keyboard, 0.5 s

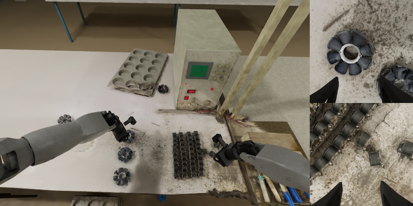R 334 787 305, -23 94 26, 80 3 60, 51. L -176 805 433, 20 97 14, 55 1 -84, 54. Base. Camera 861, 0 76 65, 100 0 0

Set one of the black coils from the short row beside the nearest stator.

R> d17 f6 w21 i1 q8 l1 L> a60 r17 s18 i2 q5 l1 B 0 0 0.1
